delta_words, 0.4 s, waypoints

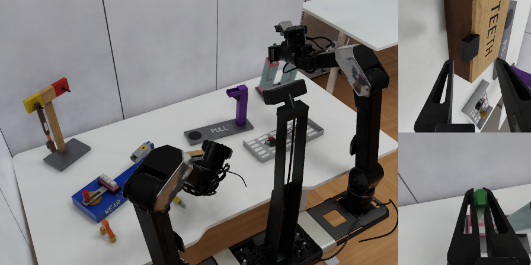R 256 691 1279, -28 28 92, 96 -1 29, 10. L -18 849 826, -15 63 76, -13 -78 62, 43. Camera 922, -1 65 76, 100 1 0

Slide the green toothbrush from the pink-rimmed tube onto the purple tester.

R right 7 up 118 near 24 tipaway 1 tipleft 1 close 10 L right 0 open 1
